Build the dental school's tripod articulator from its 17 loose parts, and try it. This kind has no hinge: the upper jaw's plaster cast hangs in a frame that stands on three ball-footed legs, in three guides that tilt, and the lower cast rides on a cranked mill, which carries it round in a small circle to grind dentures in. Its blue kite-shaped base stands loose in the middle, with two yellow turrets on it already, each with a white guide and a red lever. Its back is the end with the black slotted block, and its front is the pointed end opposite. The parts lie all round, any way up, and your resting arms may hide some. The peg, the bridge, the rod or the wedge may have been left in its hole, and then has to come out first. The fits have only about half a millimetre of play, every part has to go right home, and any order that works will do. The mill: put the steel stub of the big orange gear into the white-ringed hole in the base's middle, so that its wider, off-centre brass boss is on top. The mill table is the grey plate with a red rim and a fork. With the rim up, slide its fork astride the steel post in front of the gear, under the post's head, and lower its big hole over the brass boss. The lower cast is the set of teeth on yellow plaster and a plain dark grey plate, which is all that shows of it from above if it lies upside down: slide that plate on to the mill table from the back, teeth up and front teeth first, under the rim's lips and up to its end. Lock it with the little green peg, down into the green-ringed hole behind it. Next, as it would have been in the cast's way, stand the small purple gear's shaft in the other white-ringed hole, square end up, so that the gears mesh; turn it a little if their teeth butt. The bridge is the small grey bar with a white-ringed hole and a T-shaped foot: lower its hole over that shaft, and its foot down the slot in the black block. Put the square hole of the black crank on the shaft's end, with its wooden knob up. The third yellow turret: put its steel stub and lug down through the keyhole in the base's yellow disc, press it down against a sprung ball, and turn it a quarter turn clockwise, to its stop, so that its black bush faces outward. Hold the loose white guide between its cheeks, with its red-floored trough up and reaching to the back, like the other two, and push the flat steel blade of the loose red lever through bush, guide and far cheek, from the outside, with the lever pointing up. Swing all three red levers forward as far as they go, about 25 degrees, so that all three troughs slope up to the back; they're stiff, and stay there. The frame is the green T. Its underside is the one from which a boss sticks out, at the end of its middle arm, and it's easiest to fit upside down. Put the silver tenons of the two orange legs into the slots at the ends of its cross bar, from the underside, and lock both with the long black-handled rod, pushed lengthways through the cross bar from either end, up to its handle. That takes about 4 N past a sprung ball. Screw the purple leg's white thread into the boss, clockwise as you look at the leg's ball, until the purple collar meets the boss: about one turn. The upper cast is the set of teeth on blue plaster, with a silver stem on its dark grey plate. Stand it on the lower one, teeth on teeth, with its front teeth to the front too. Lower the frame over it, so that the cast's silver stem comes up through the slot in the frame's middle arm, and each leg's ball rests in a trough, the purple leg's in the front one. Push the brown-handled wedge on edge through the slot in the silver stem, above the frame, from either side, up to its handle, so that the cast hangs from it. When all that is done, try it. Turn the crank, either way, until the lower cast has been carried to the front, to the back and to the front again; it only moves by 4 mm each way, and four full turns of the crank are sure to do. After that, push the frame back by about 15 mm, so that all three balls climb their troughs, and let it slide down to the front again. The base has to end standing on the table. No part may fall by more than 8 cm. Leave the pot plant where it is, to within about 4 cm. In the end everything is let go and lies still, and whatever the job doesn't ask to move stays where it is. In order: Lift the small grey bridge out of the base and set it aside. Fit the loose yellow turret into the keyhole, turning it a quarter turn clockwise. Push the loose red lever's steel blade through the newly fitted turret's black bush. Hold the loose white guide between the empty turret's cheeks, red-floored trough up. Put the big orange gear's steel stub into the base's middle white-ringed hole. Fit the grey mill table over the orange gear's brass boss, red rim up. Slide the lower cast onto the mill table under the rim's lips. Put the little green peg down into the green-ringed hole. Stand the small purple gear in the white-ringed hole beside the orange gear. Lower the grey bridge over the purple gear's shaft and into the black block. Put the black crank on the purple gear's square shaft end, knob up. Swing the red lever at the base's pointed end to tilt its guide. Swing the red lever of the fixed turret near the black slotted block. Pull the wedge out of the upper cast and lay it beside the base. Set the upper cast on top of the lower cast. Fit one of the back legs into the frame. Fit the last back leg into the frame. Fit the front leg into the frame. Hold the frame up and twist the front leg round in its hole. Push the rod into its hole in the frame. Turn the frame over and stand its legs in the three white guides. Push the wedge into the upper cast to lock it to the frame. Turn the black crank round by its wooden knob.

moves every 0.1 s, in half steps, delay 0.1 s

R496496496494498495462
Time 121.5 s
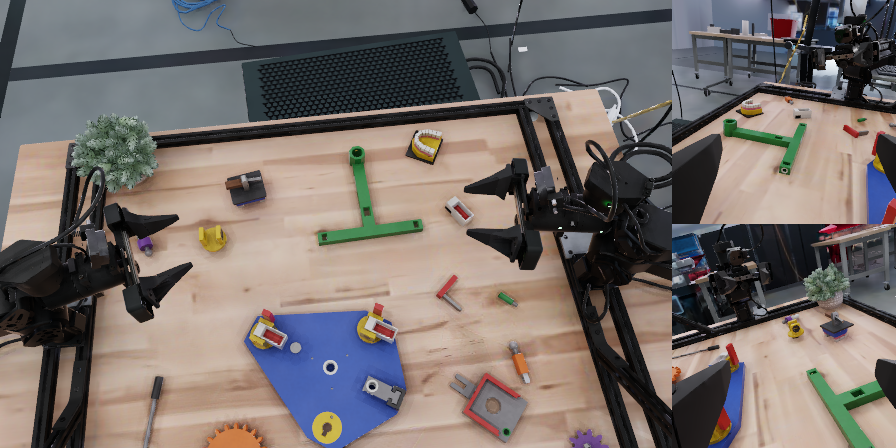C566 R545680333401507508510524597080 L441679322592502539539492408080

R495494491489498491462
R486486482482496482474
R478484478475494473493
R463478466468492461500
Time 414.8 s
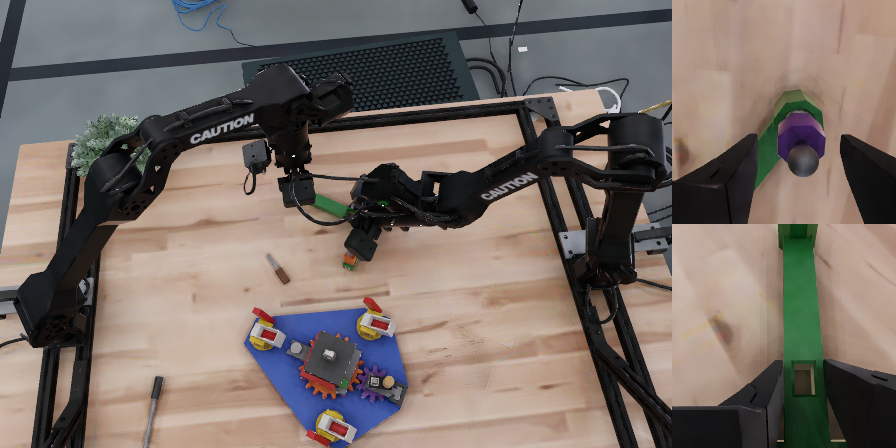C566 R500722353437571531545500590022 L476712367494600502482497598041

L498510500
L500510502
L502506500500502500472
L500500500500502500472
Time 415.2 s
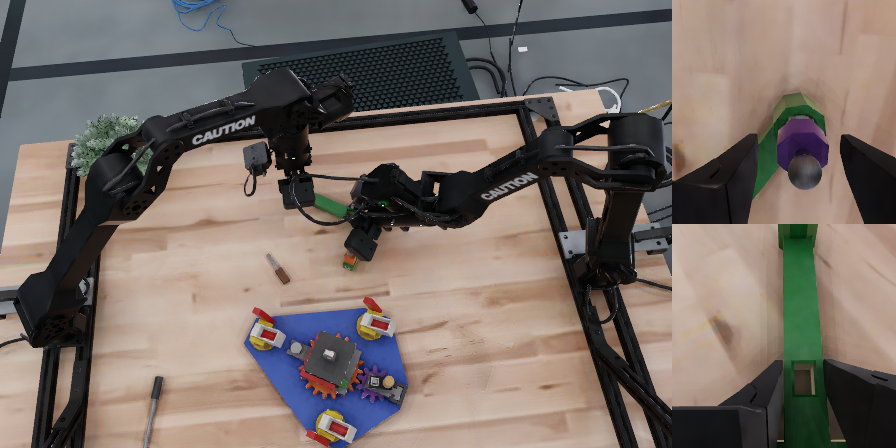C566 R500722353437571531545500590022 L476714367494600502482497598037

L500500500500500500482
L500500500500500500491
L500500500500500500491
L500500500500500500491
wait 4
L500500500499500494490
L498500502495500485490
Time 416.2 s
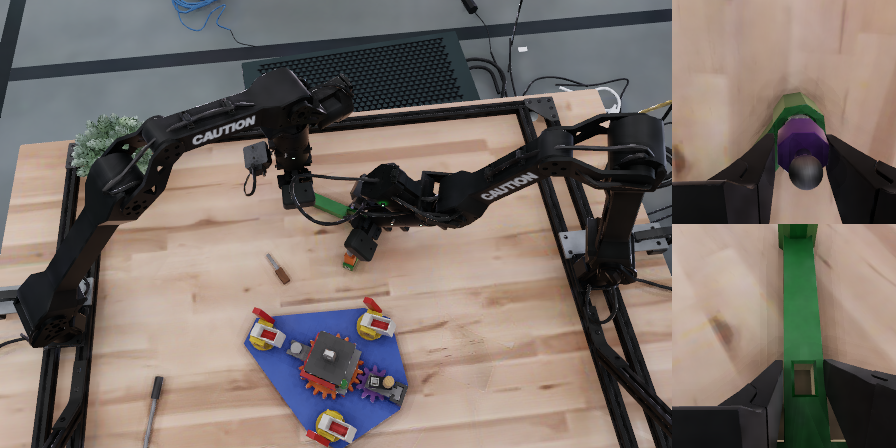C566 R500722353437571531545500590022 L476714367495600502483497598024

L498502502495500489490
hold
hold
hold
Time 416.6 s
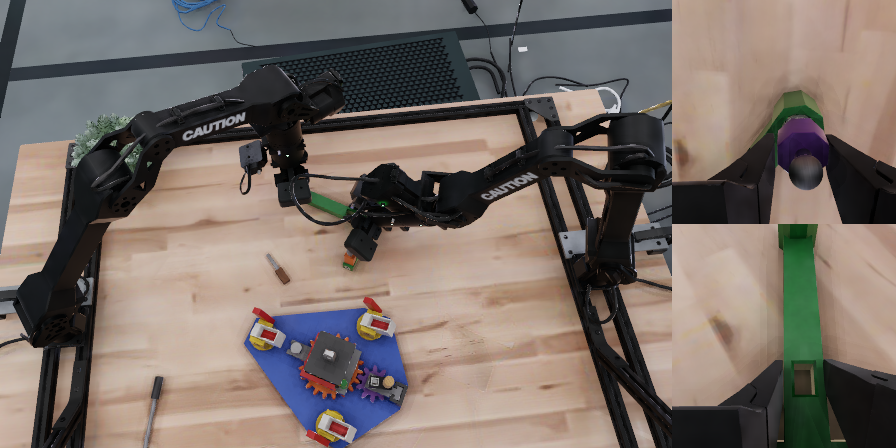C566 R500722353437571531545500590022 L476714367500600499483501598024

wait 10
L498500500502544502490
L500500500504590502490
L500500500504614502490
L498500500502614502490
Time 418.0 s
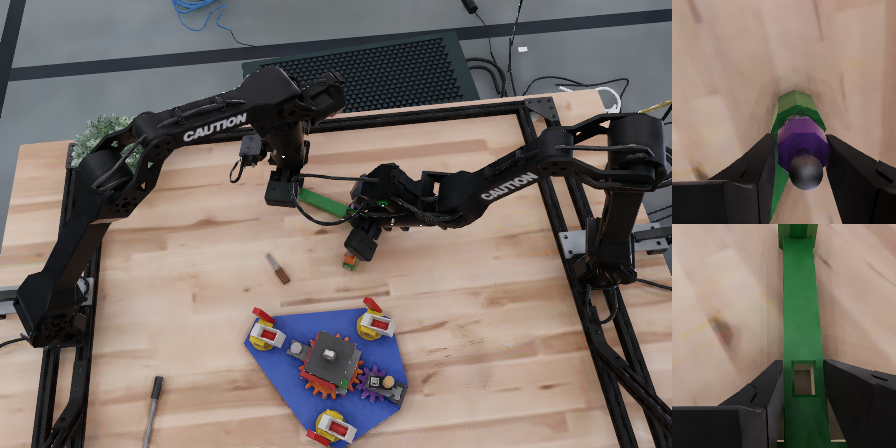C566 R500722353437571531545500590022 L476714367500600500522500598024

L500500502502612502490
L500500502502614500490
L500498500504614500490
L500498500504614500490
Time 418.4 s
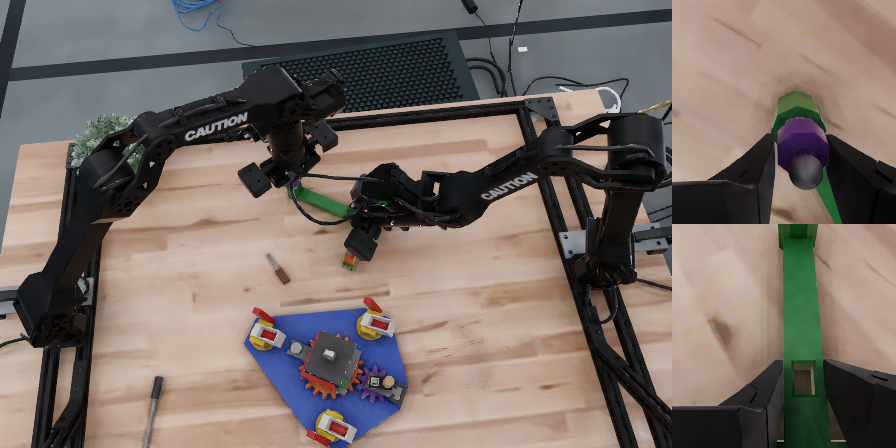C566 R500722353437571532545500589022 L477714367500600499585501553024

L500498500504612502490
L500498502504612502490
L502498502504612500490
L502500502504612500490
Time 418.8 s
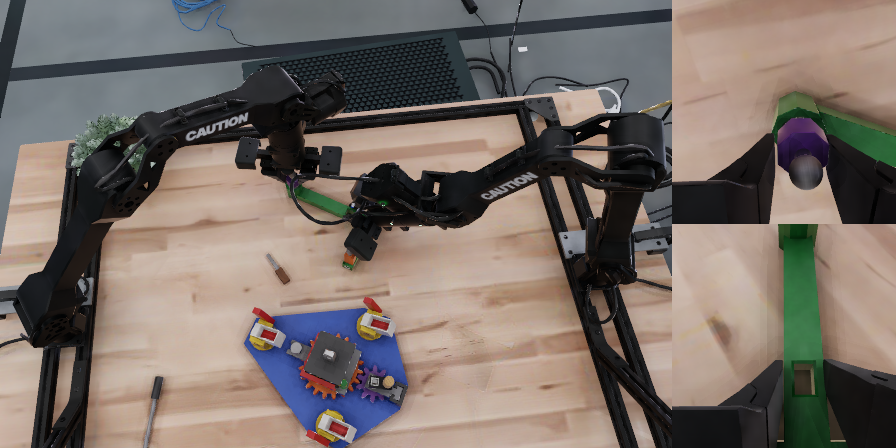C566 R500722353437571532545500589022 L476714366499600500598501478024

L502502498502614500490
L502500500502614500490
L502500502504614500490
L502500500504612500490
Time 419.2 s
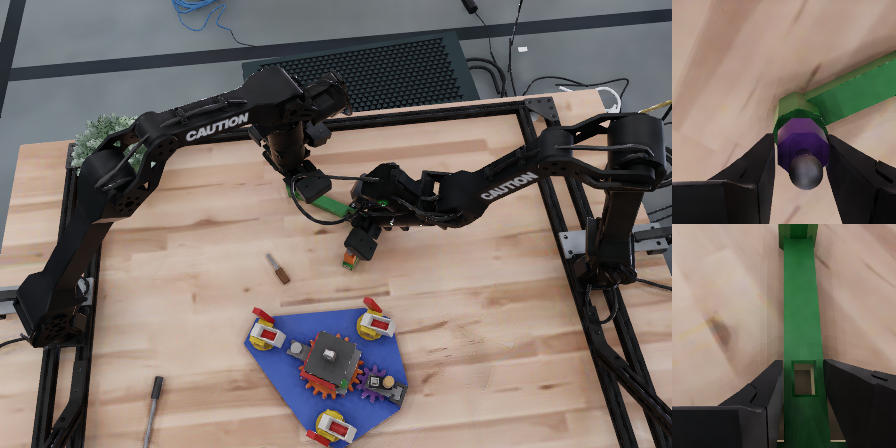C566 R500722353437571532545500589022 L476715366499600500553500415024

L502498500504614502490
L502498498504612500490
L504498498502614500490
L502500498502614500490
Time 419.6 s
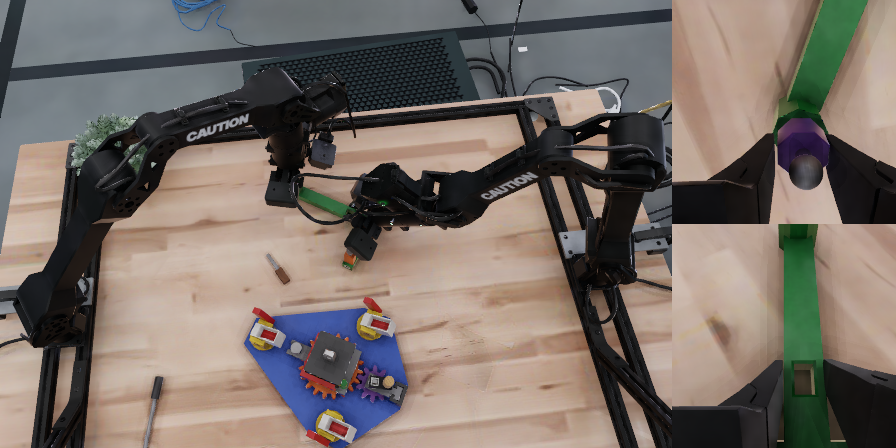C566 R500722353437571532545500589022 L476715366499600501478500402024

L502498498504614500490
L500502498504614500490
L502500498502614502490
L502500498502614502490
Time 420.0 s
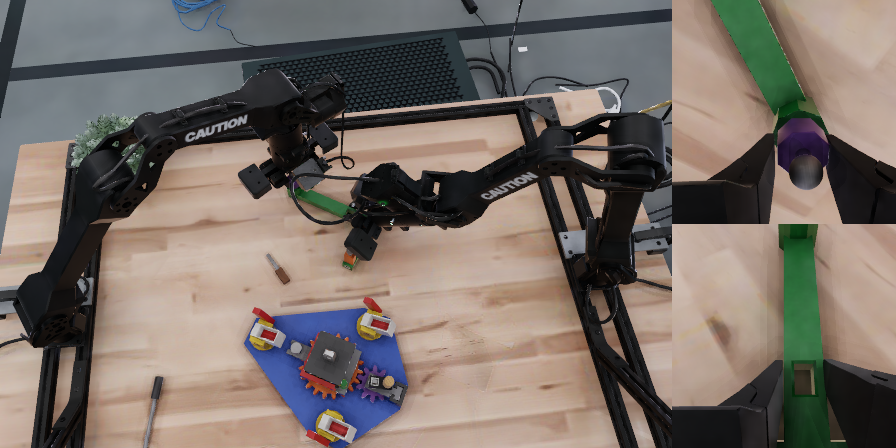C566 R500722353437571532545500589022 L475715367500600501415501447024

L502498496502612502490
L500502498502612500490
L500504496502614500490
L500504498504614502490
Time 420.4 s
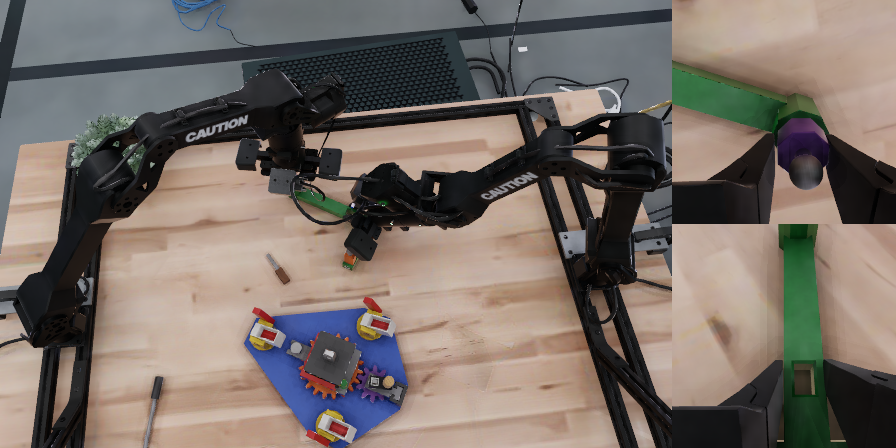C566 R500722353437571532545500589022 L475716367500600500403500523024

L500502498502588502490
L498500498502566502490
L498500498500530500490
L498502498500510500490
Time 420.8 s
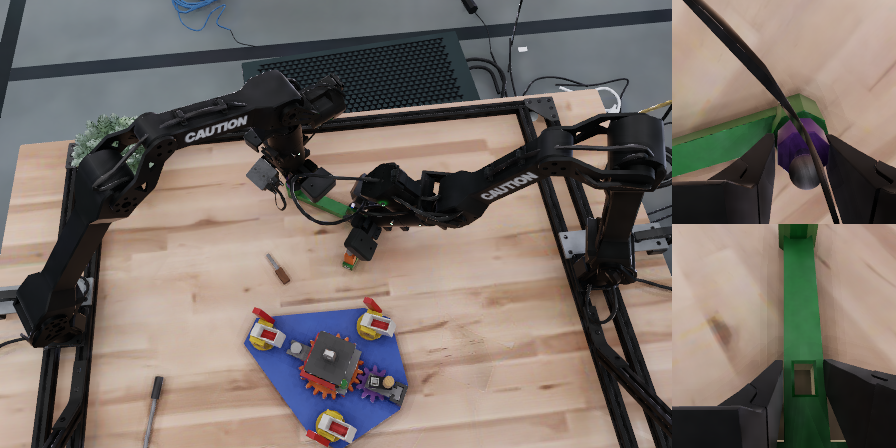C566 R500722353437571532545500589022 L476716367500600501430500572024

hold
hold
L500500500
hold
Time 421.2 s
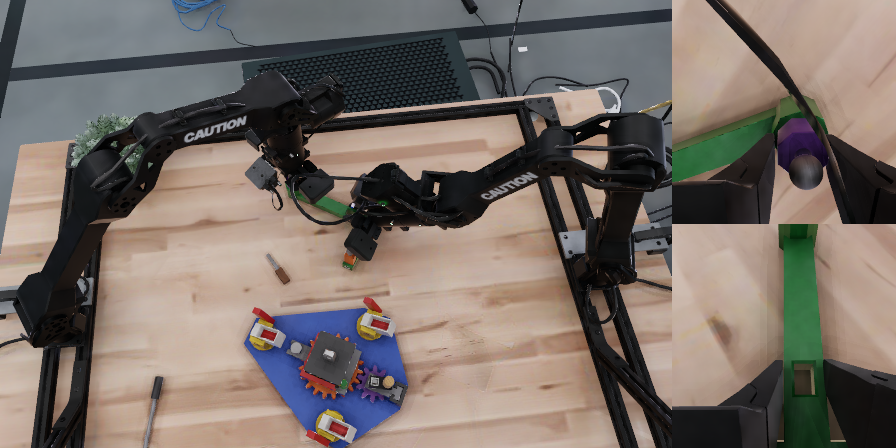C566 R500722353437571532545500589022 L476716367501600501431500573024

hold
hold
hold
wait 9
L500500500500500500519
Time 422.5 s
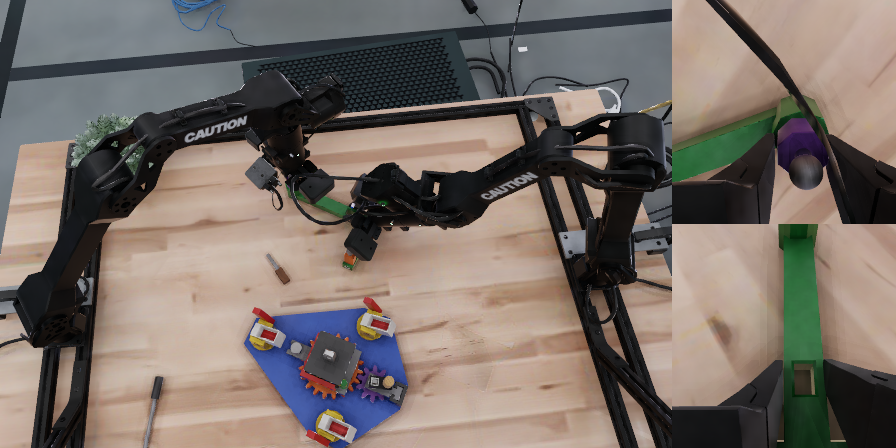C566 R500722353437571532545500589022 L476716367501600501432500573024

L500500500500500500519
L500500500500500500515
hold
hold
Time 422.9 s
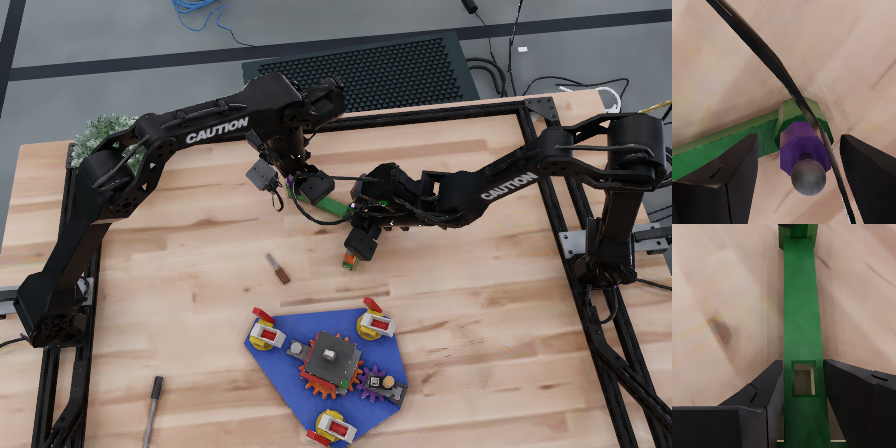C566 R500722353437571532545500589022 L476716367500600500432500573041

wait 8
L500500500498454498500
L498500500498410498500
L498500500496386498500
L498498500496388498500
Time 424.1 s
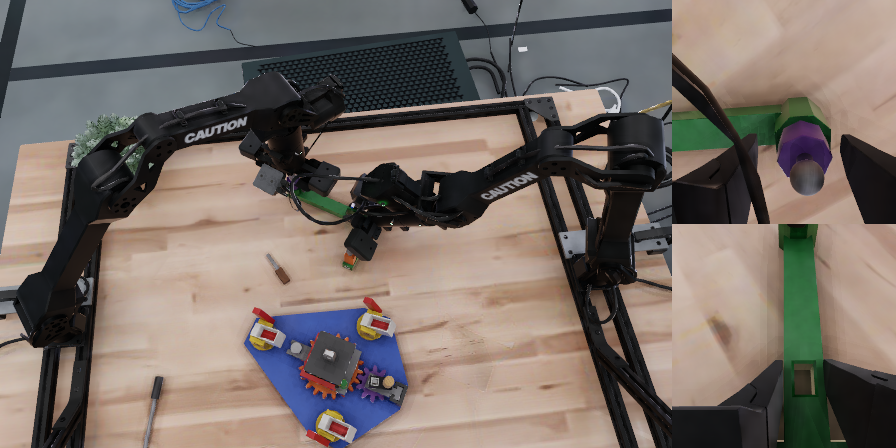C566 R500722353437571532545500589022 L476716367501600500409501541042

L500498500496388498500
L498498500496388498500
L498498500498388498500
L498502500496386500500
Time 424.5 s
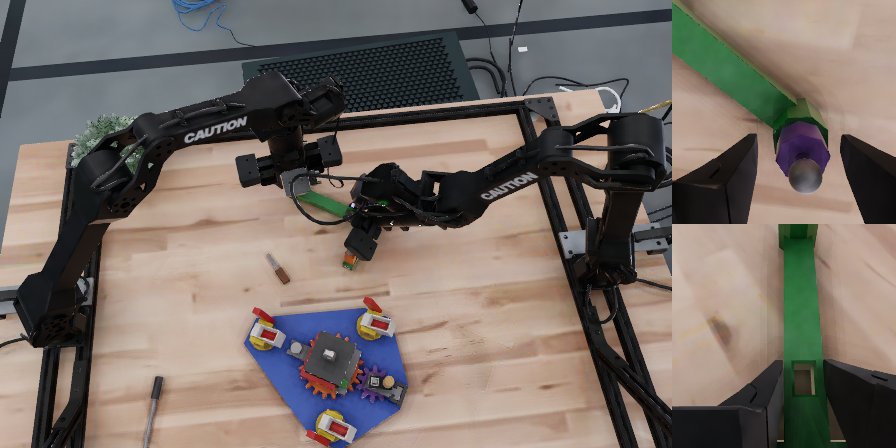C566 R500722353437571532545500589022 L475716366501600501406501465042

L500500500496388498500
L498500502496388498500
L498500500496388498500
L498498500496388498500
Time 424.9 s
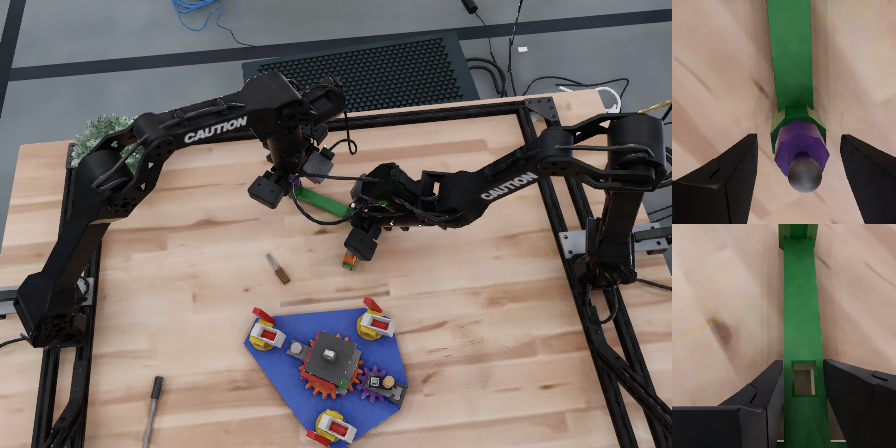C566 R500722353437571532545500589022 L475716366501600501458501409042

L498498500498432500472
L500500500500478500471
L502500498500502500481
L500500500500500500491
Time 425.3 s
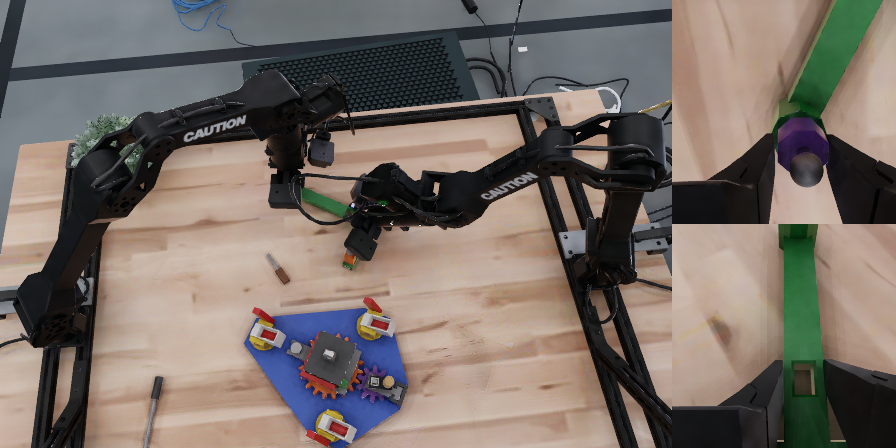C566 R500722353437571532545500589022 L475716366501600501497501400024

L500500500500500500491
L500500500500500500491
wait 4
L500500500500522500490
L500504500502546502490
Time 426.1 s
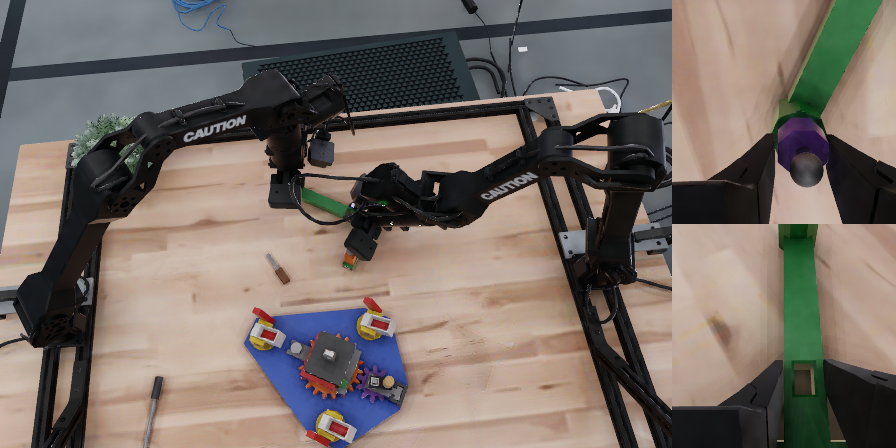C566 R500722353437571532545500589022 L475716366501600501495501400024

L500504500502558502490
L500504500502558500490
L500502500502556500490
L500502500502556502490
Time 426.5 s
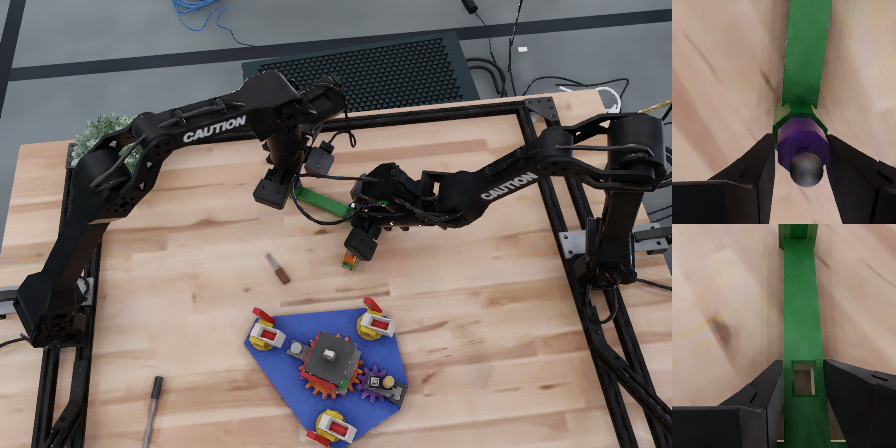C566 R500722353437571532545500589022 L475716366501600501459501409024

L500502500502556502490
L500502498502556500490
L500502498500556502490
L500500500500500500490
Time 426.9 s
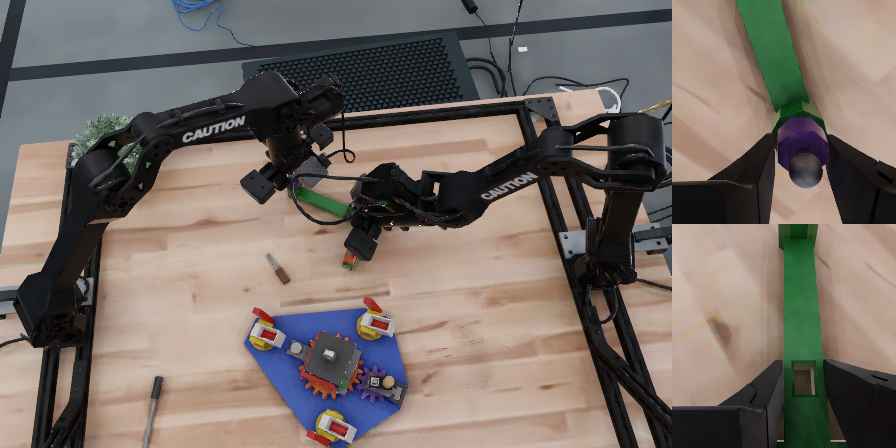C566 R500722353437571532545500589022 L475716367501600501428502431024

L500500500500500500490
hold
L500500500500510500490
hold
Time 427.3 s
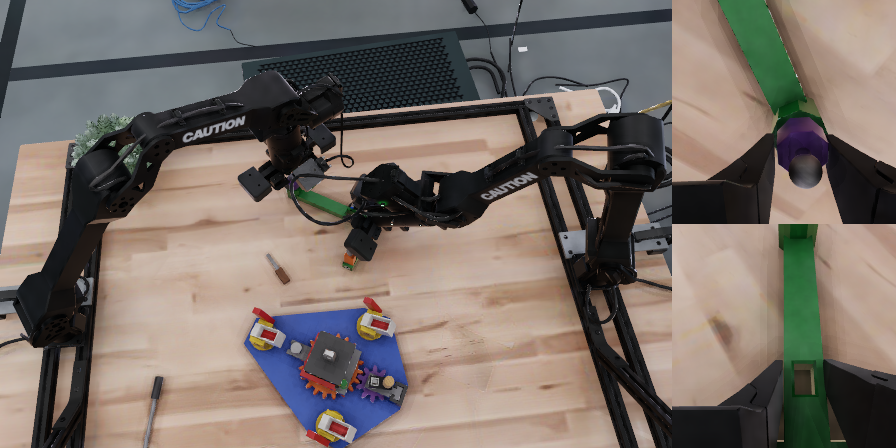C566 R500722353437571532545500589022 L475716366501600501424501435024

hold
L500500498500500500516
L500500500500500500516
L500502500500500500512
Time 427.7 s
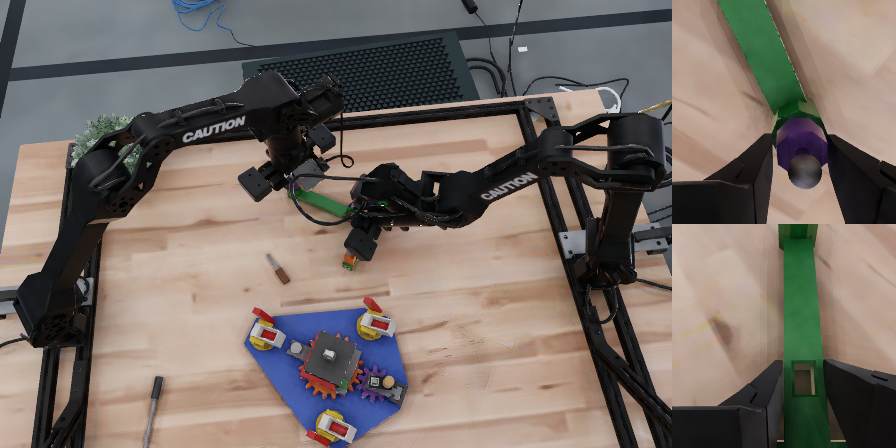C566 R500722353437571532545500589022 L475716366501600501424501435031

hold
hold
hold
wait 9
R500500500500500500514
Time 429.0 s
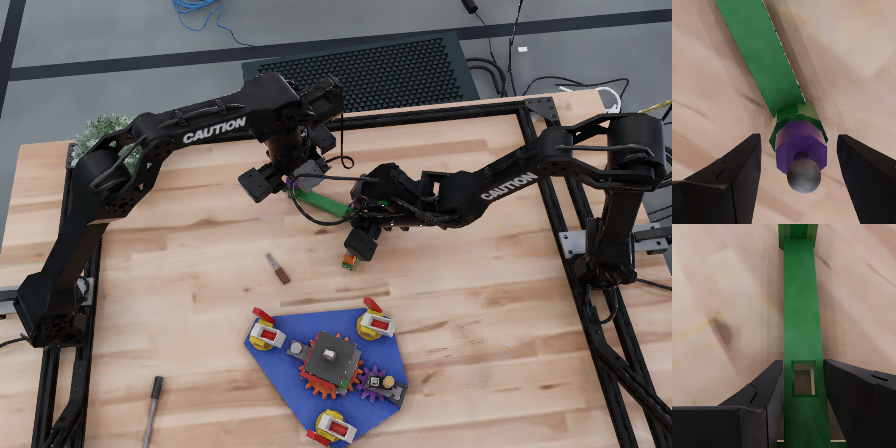C566 R500722353437571532545500589022 L475716366501600501424501435038

R500500498500500500510
R502500500500500500507
R496494502
R496494502
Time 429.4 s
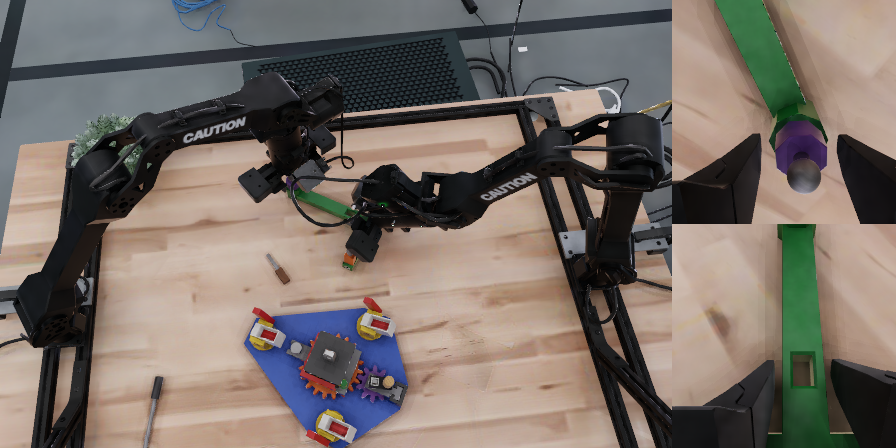C566 R501723353438572531545499589031 L475716366501600501424501435038

R498496500
hold
hold
hold
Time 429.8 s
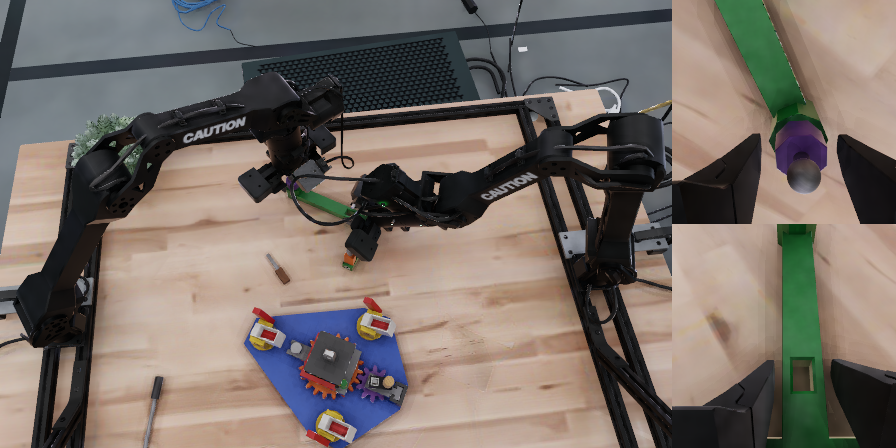C566 R501722353437571532545500589031 L475716366501600501424501435038

hold
R504496498 L500492500
R509490495 L500482500
R521478490 L498466498
R532468485 L496452496498502500500
R545450476500500498507 L484446478494506499493
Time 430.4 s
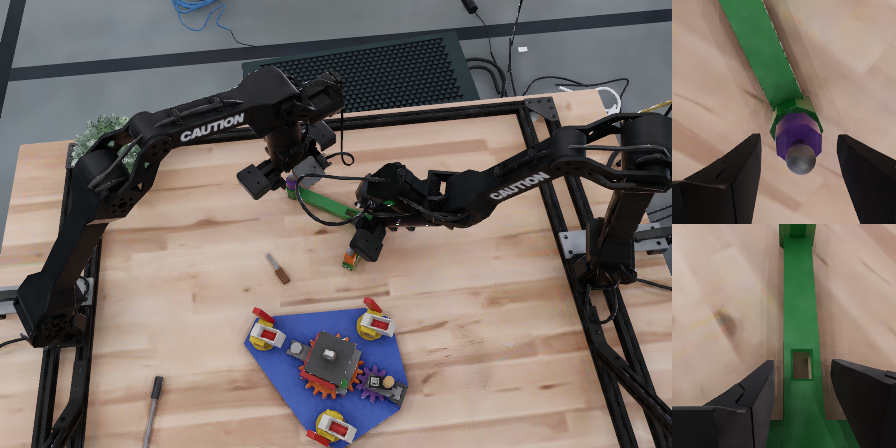C566 R503719352437571531544500590031 L475712366501600501424501435038

R555440471500500498507 L470446461490510501493
R553442471503492492505 L449458432486518501495
R547450473508484485500 L432468413480524500500
R526470477513466471500 L420484399476528498500
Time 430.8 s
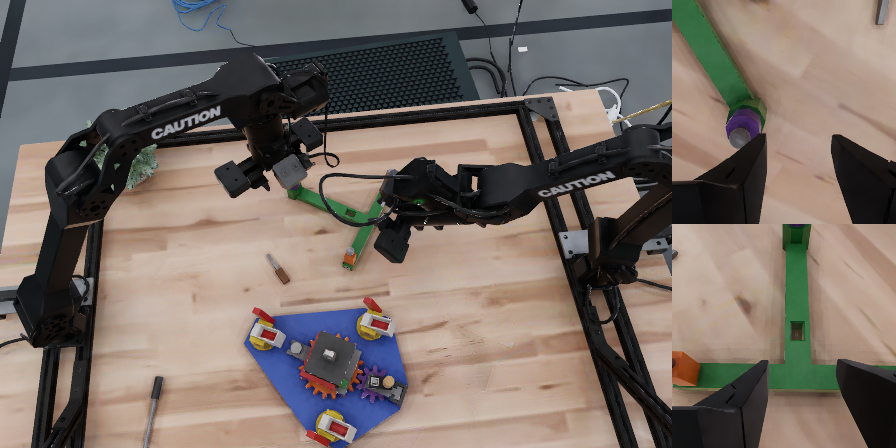C566 R513708346439573530542497591037 L467702356500600492419496442032

R508484481518452462500 L414494397476526498500
R485504486519434454500 L406504396478524498500
R473516489519424450500 L406506396478524496500
R471524493513416453500 L408516396479524494500
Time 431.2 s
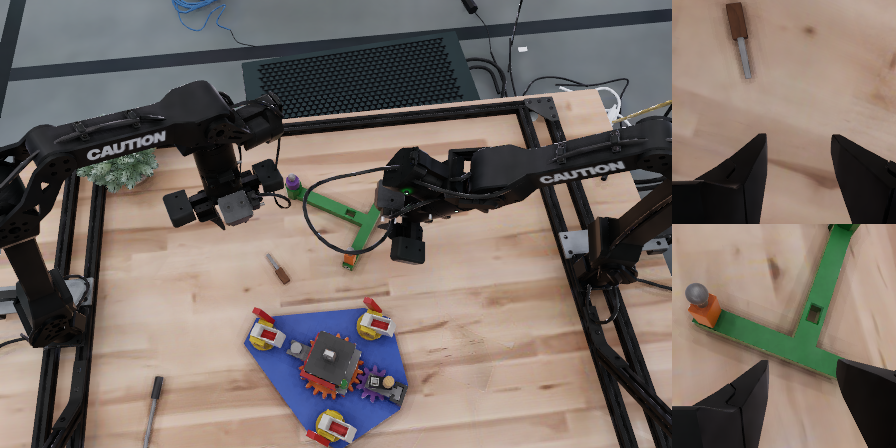C566 R514706342451585519503480598037 L450700335500597476410490458032

R473524491507414454500 L412522399479524494500
R477522494500412462500 L424534394473526491500
R479520490495410465500 L437540391469528491500
R487518493490422475500 L450544382465532488500
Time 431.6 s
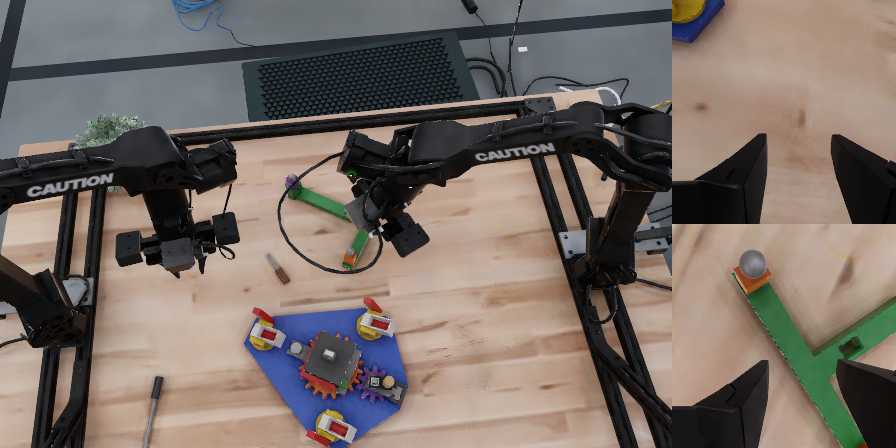C566 R510711341473596498441485579037 L434705315500592460403489476032

R489514493488432483500 L456546379461534486500
R494510495487454489500 L459538391461530486500
R496506498491468493500 L459530407465526486500
R498502498496486498500 L468518436475518489500
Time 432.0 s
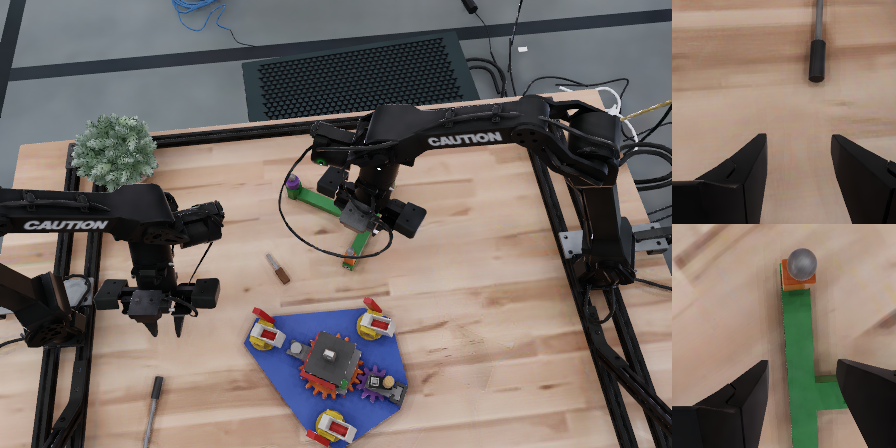C566 R509713340489598481413499549037 L425713292497579438400496500032

L476510457482512494500
L488504481492504497500
L497502494
hold
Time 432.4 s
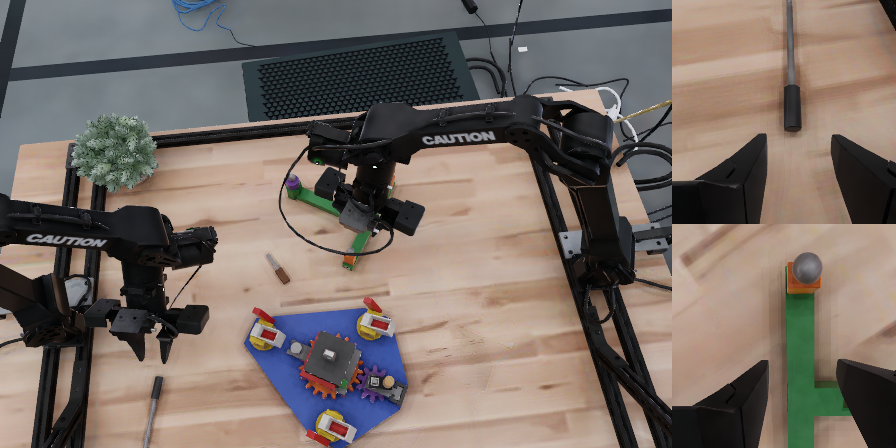C566 R508713339490597480411500546037 L421715285495572431400500507032

hold
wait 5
L498504496
L499508490
L498518482
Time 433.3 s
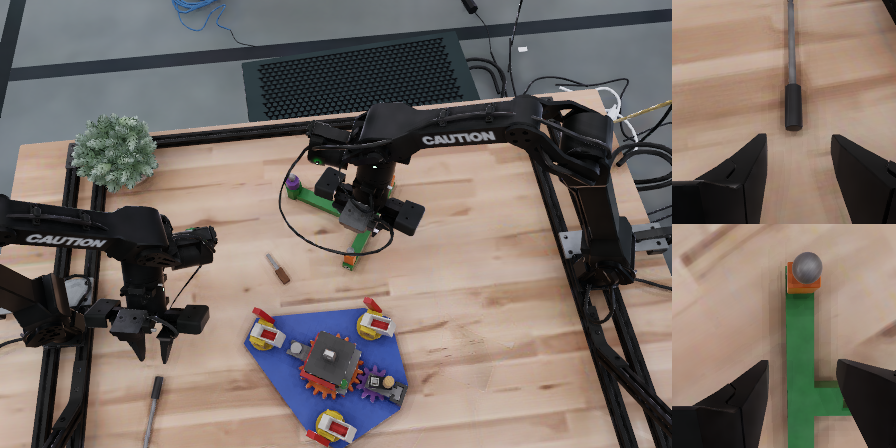C566 R508713339490597480411500546037 L421715284496572431400501507032

L498526478
L497526474
L496524478
L498518480
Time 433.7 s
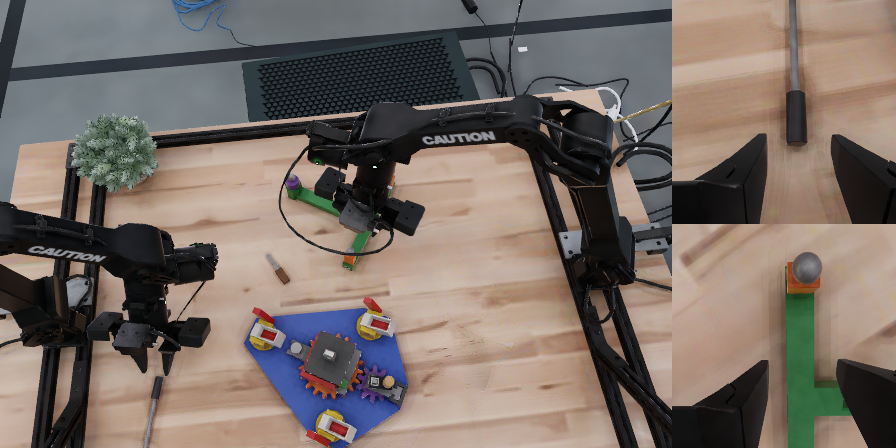C566 R508713339490597480411500546037 L421720280496572431400501507032

L499514488
L499510490
L497510490
L499508490
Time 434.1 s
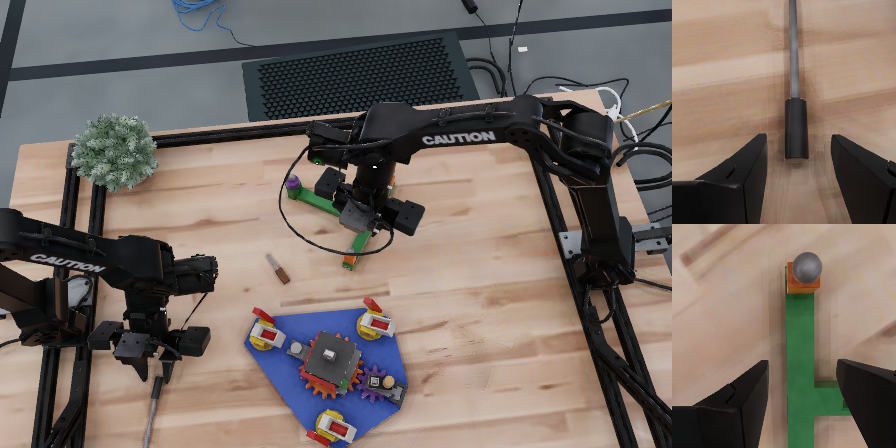C566 R508713339490597480411500546037 L420723277496572431400501507032

L499508492
L499508492
L497508492
L497506492
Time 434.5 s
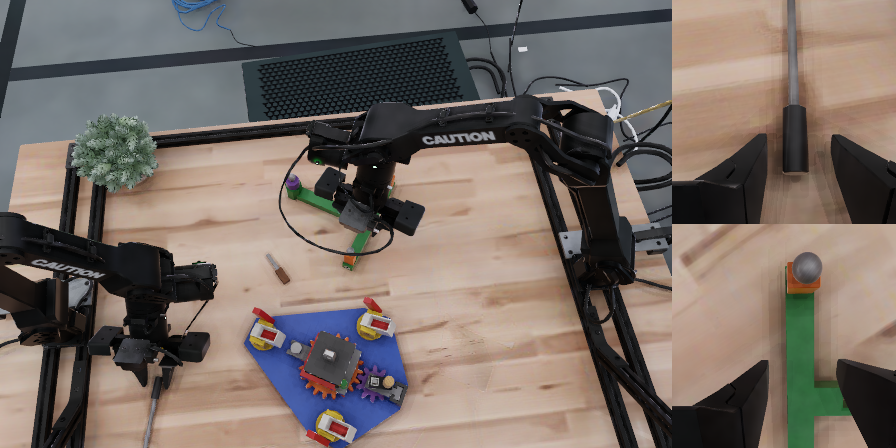C566 R508713339490597480411500546037 L420724276495572431400500507032

L498504496
L500502498500500502475
L500500500500500500475
L500500500500500500485
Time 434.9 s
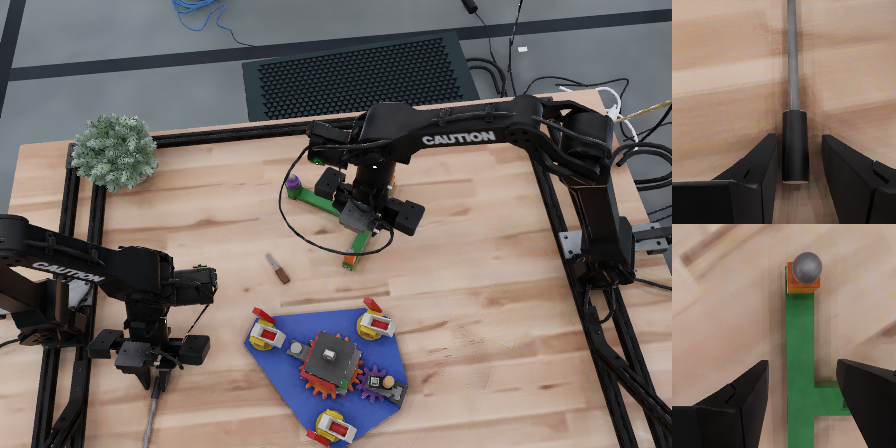C566 R508713339490597480411500546037 L420725275495572431400500507017

L500500500500500500494
L502500500500500500494
L500500500500500500494
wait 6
R500506500
R498512498
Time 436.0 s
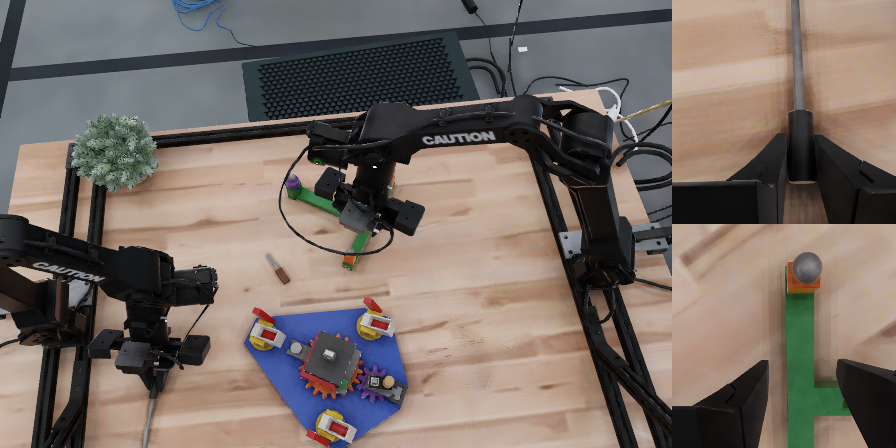C566 R508713339490597480411500546037 L420725275495572431400500507013

R496518496
R496518496498500502500
R496518496
R498512498
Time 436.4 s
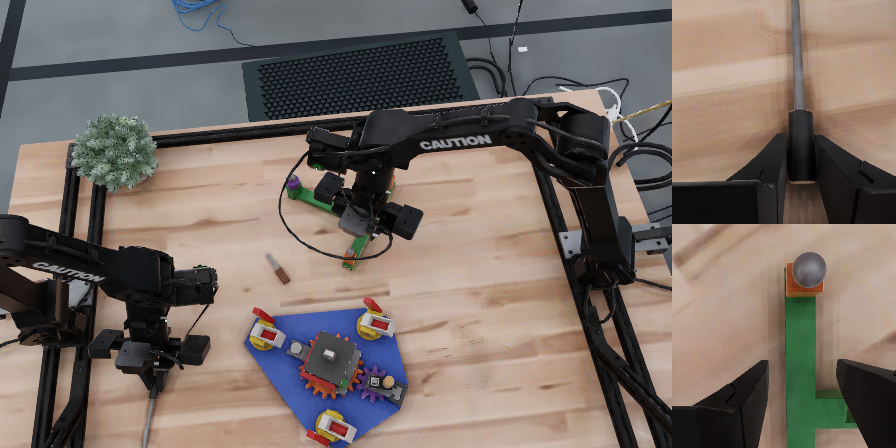C566 R508717339489597479411500545037 L420725275495572431400500507013

R498512498
R498514498
R498514498
R498512496
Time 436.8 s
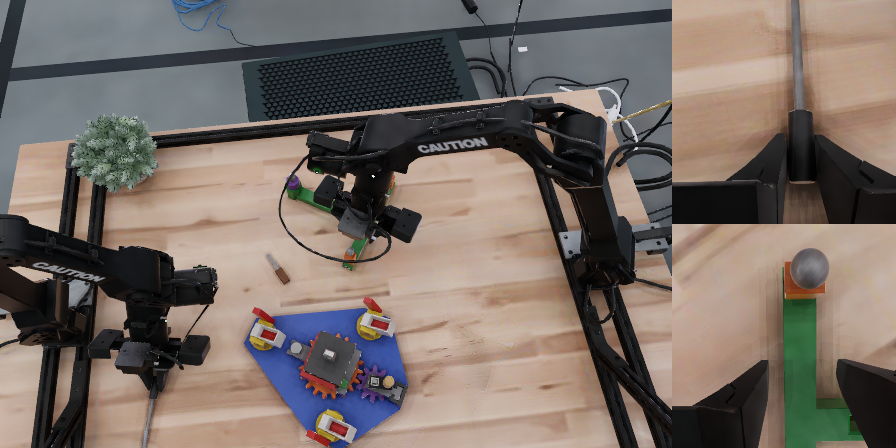C566 R507719338489597479411500545037 L420725275495572431400500507013

R498510496
R498510498
R498510498
R498506496
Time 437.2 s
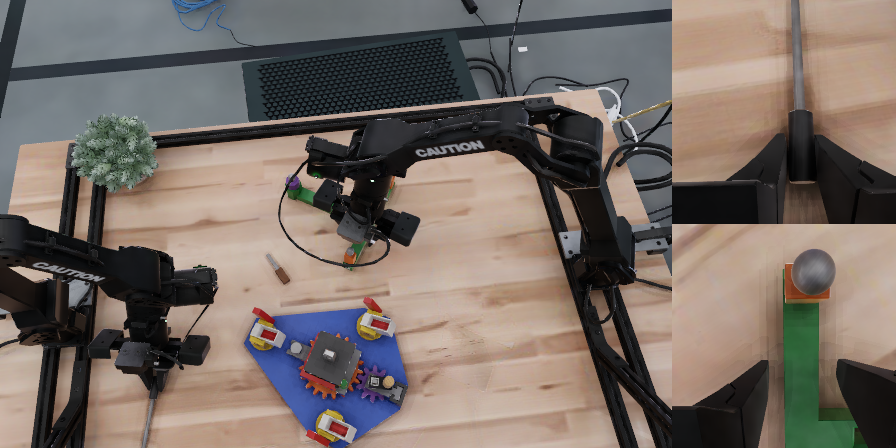C566 R507721338489597479411500545037 L420725275495572431400500507013

R500508496498500500500
R500510498
R498510498
R498510498
